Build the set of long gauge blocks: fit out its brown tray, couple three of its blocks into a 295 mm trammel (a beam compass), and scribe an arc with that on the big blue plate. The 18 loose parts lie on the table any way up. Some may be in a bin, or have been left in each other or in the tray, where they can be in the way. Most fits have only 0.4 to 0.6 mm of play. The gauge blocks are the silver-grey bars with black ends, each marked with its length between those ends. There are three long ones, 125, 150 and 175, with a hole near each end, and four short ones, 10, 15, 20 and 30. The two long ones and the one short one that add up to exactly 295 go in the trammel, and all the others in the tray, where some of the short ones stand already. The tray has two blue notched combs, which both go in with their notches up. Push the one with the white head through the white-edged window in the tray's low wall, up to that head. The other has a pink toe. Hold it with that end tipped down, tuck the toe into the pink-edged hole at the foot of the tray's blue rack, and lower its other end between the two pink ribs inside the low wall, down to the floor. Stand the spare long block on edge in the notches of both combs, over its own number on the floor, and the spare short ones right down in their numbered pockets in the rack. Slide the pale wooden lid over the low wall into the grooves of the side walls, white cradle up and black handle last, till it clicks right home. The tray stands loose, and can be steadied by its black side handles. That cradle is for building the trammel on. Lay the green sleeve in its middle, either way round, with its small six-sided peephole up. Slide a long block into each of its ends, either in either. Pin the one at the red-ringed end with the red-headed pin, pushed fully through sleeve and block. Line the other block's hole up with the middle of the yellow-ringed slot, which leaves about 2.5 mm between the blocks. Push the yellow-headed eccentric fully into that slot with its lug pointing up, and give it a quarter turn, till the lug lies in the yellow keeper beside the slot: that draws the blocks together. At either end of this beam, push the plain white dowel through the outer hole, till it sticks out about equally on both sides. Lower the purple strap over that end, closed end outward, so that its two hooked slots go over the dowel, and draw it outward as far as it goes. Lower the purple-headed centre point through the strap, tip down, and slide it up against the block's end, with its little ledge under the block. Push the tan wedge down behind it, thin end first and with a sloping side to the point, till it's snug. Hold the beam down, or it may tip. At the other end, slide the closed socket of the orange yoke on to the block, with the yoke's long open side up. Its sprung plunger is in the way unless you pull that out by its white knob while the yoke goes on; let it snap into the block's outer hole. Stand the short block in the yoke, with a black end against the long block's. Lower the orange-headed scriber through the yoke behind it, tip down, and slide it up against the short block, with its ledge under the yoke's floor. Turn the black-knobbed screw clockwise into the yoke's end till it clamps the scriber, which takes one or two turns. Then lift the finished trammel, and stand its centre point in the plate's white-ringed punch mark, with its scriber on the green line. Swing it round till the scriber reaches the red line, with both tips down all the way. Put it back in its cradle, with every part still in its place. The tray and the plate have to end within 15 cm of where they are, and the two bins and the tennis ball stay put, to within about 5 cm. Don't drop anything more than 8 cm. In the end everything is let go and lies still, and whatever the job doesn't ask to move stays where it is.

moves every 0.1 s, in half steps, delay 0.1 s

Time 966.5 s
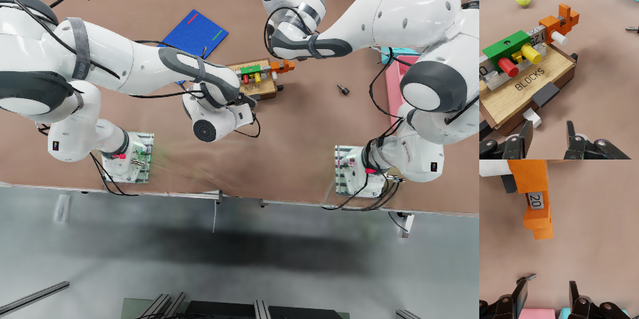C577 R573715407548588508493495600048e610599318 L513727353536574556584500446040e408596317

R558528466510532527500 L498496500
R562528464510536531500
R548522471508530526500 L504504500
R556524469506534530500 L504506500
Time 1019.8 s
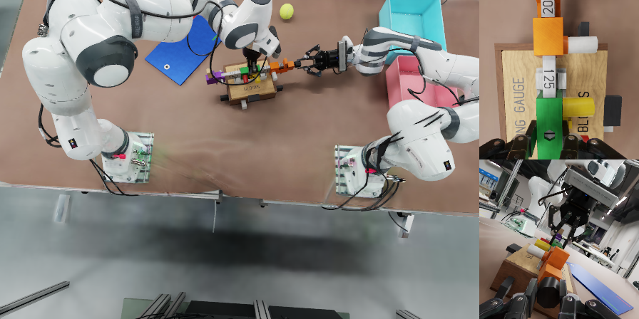C577 R569731406402499482484453587026e711676344 L517729396498600500520500402029e427610338

R492508492
R492506492
R492504494
R492504494
R490504493
R486504493
R486504493453498491490
R486504493409498483490
R486504493374496475490
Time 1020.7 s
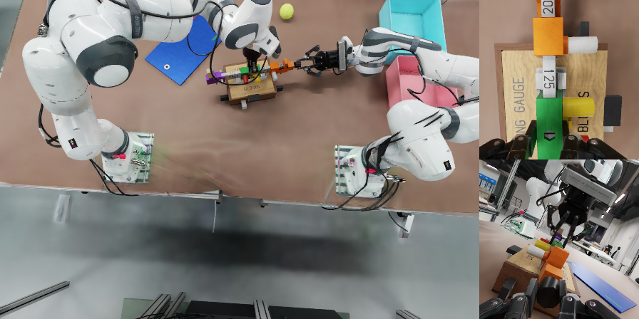C577 R569731406402498482484462591026e711675344 L517729396498600500520500402029e427610338

R487504491360494470490
R488506493354490467490
R487504491354488465490
R488506493352488465490
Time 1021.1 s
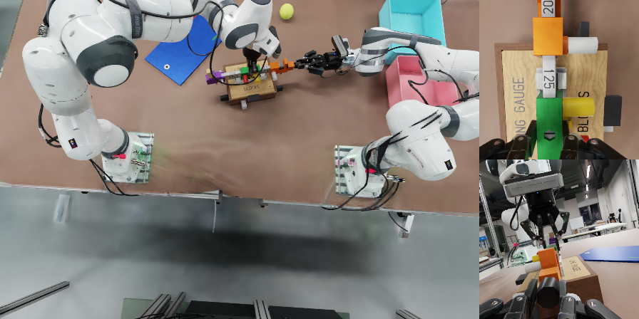C577 R569731406401494485484532593026e709669347 L517729396498600500520500402029e427610338

R490504493354486465490
R489504491354486467490
R492502492354488467490
R492500492354488467490
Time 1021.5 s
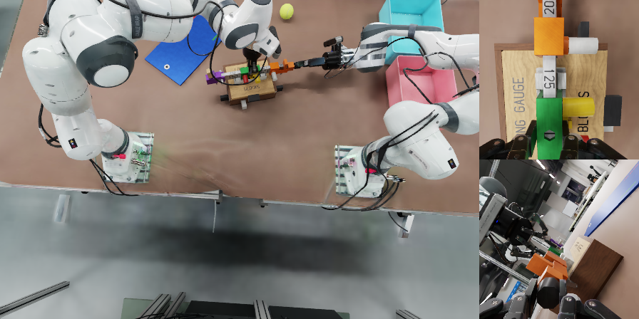C577 R568733406401495485489590542026e703657353 L517729396498600500520500402029e427610338

R492500492356490467490
R492498492400490476490
R492496494445492483490
R492496494477494489490
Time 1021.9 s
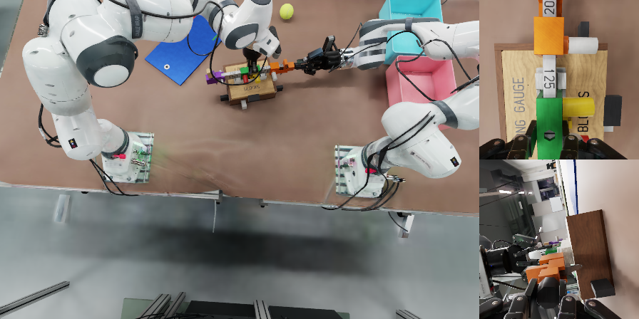C577 R568733405401497484501597477026e696649357 L517729396498600500520500402029e427610338

R492496494490496495490
R492496494496496496490
R492496494
R492496494
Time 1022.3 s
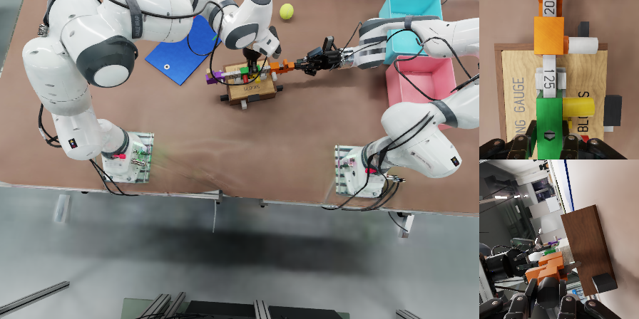C577 R568733405401497483502595470026e695647358 L517729396498600500520500402029e427610338

R492496494
R492496494
R492496494
R492496494
R492496494
R492496494
R492496494500496496516
R492496494500496496516
R492496494500496496516
